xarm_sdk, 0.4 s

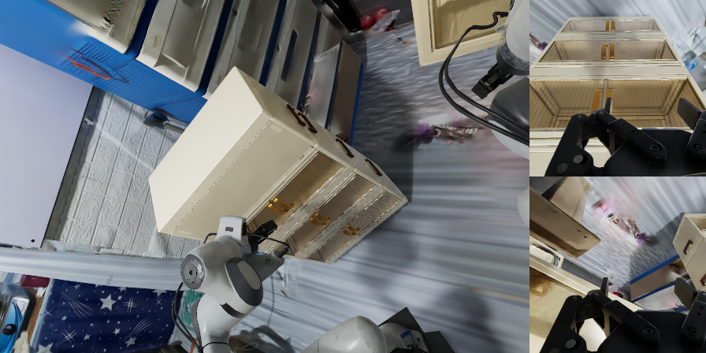R 245 -356 687, 47 2 -88, 0 100 2, 88. L 363 324 670, 46 2 -89, 0 100 2, 88. Camera -139 -144 1373, 64 36 -67, -35 -64 -68
right.set_servo_cartesian([244.5, -356.3, 687.2, 178.8, 27.8, 179.4])
right.set_gripper_position(850)
left.set_servo_cartesian([362.9, 324.5, 670.4, 178.6, 27.5, 179.1])
left.set_gripper_position(849)

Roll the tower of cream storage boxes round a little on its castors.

left.set_servo_cartesian([377.4, 281.5, 651.8, 179.9, 27.2, 180.3])
